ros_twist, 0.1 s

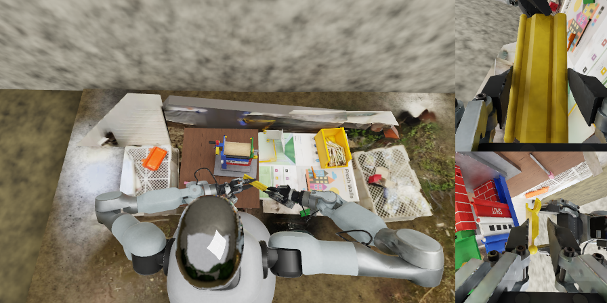R 258 -207 216, 26 83 -49, -83 45 32, 17. L 291 -149 215, 25 -96 -13, -28 6 -96, 50. Camera 63 -34 1337, 33 1 -94, 3 -100 0

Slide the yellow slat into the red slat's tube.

right_twist: {linear: {x: 0.000, y: 0.000, z: 0.000}, angular: {x: 0.00, y: 0.00, z: 0.00}}
right_gripper: {position: 0.000}
left_twist: {linear: {x: 0.000, y: 0.000, z: 0.000}, angular: {x: 0.00, y: 0.00, z: 0.00}}
left_gripper: {position: 0.037}
